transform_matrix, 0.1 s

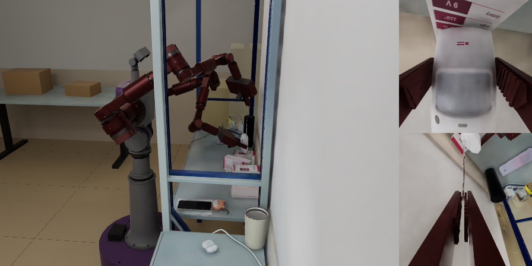R 590 106 347, 35 36 -86, -73 68 -1, 3. L 577 122 97, 87 19 -46, -22 97 -1, 61. Camera 516 -1775 854, -10 93 -34, 99 10 0
right matrix: -0.587 -0.730 0.350 0.590 -0.635 0.683 0.361 0.106 -0.502 -0.010 -0.865 0.347; gripper: 0.003
left matrix: -0.448 -0.222 0.866 0.577 -0.115 0.975 0.191 0.122 -0.887 -0.014 -0.462 0.097; gripper: 0.061

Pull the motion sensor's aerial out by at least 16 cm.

right matrix: -0.587 -0.730 0.349 0.590 -0.635 0.683 0.362 0.106 -0.503 -0.009 -0.864 0.347; gripper: 0.000
left matrix: -0.458 -0.226 0.860 0.577 -0.120 0.974 0.192 0.119 -0.881 -0.015 -0.473 0.100; gripper: 0.056
